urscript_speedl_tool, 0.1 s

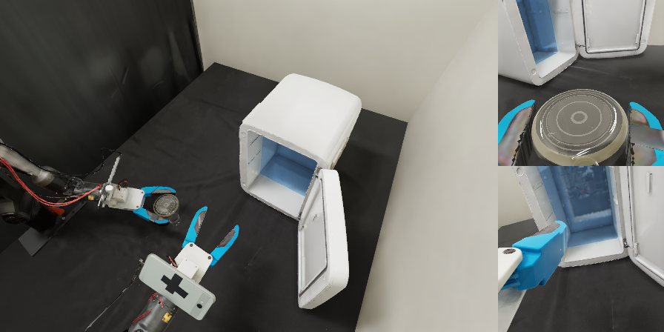R -78 610 263, 51 10 86, 81 27 -51, 78. L -255 752 370, 97 25 -4, -6 8 -99, 86. Camera 874, 0 82 58, 100 0 0

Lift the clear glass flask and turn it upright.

speedl(in_tool([0.000, 0.000, 0.000, 0.00, 0.00, 0.00]), a=5) # right
rq_move(109) # right
speedl(in_tool([0.090, -0.008, -0.022, -0.02, 0.00, -0.07]), a=5) # left
rq_move(169) # left
